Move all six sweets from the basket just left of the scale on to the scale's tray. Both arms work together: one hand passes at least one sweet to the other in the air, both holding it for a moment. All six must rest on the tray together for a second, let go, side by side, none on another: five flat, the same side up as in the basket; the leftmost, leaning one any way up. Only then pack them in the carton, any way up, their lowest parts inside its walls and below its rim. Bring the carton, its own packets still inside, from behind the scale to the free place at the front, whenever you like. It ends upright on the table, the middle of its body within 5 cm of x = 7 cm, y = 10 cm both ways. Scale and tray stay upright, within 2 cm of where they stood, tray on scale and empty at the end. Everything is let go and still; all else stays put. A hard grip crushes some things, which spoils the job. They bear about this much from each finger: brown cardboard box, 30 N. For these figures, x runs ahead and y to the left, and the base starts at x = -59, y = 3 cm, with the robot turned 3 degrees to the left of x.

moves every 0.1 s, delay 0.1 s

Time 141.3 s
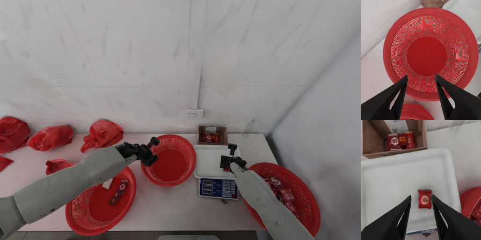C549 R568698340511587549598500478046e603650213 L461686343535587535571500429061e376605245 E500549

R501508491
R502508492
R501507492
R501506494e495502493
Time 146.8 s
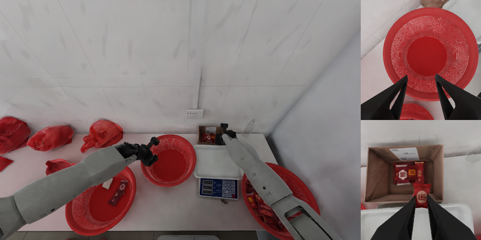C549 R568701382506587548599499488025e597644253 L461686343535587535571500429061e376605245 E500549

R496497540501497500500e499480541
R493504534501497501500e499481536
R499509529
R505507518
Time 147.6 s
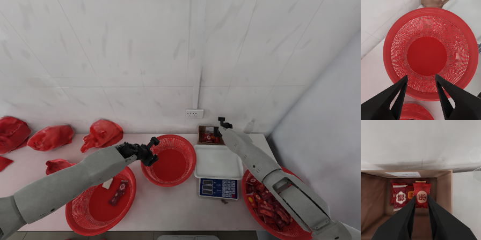C549 R568709398505587549600499491025e594635270 L461686343535587535571500429061e376605245 E500549

R498507502
R502501507
R500502505
R497505502
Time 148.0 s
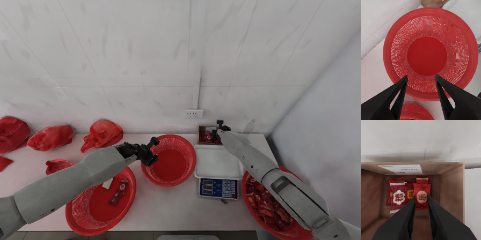C549 R567714397505587549600499491025e593635271 L461686343535587535571500429061e376605245 E500549

R497506501
R495506501
R494502502501499501516
R495498503501499501516
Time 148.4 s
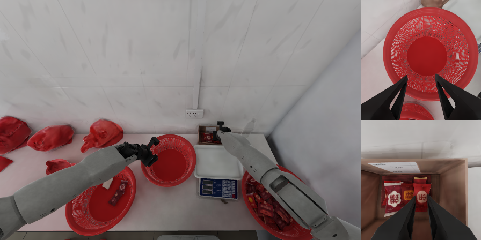C549 R568716397505587548600499491027e593634271 L461686343535587535571500429061e376605245 E500549

R496497503501499501510
R497498502
R497498502
R497498502
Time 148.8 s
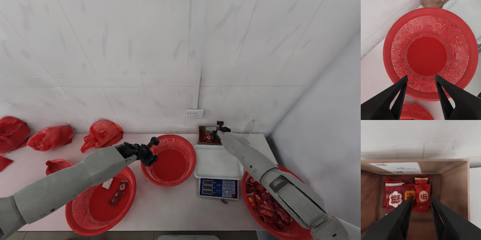C549 R568716397505587549600499491039e592634272 L461686343535587535571500429061e376605245 E500549

R497499501
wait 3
R500492500499500500500
R500483500
R499473500498501500500
R502470499497502500500
R512474498497502500494
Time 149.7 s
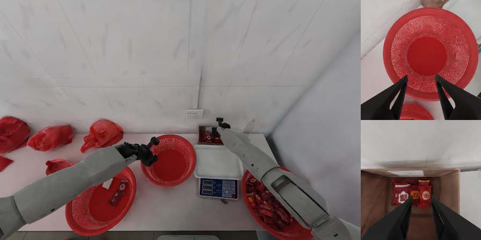C549 R566707399505587548600499491039e594634272 L461686343535587535571500429061e376605245 E500549

R519479496496502501494
R526492494496503500500e522493500
R526501495497502500500e523492501
R525503497
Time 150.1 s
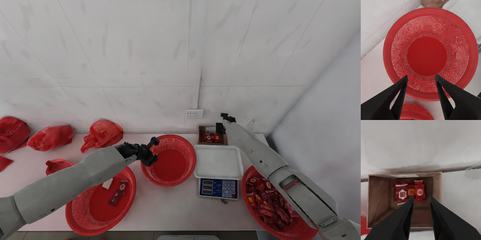C549 R571699398505590544599500488033e599632272 L461686343535587535571500429061e376605245 E500549

R520500500
R513502498499501500500
R510502498
R509503498e514492504
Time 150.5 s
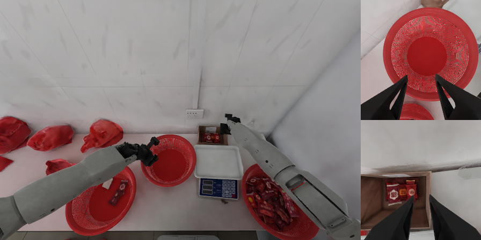C549 R578699397506590543599499487033e604631271 L461686343535587535571500429061e376605245 E500549

R510503497498501500500e516490505
R516500500
R516495504
R509498502
